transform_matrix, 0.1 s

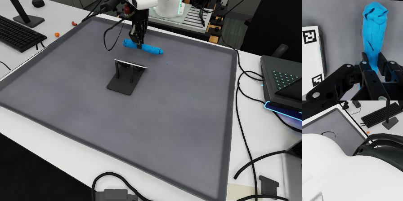R 426 39 44, -1 0 -100, -100 -8 1, 21. Camera 899 309 418, -51 -23 -83, -43 90 2
matrix: 0.079 -0.997 -0.006 0.426 -0.997 -0.079 0.002 0.039 -0.003 0.006 -1.000 0.044; gripper: 0.021

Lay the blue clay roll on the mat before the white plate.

matrix: 0.088 -0.996 0.000 0.424 -0.996 -0.088 -0.001 0.036 0.001 0.000 -1.000 0.029; gripper: 0.000
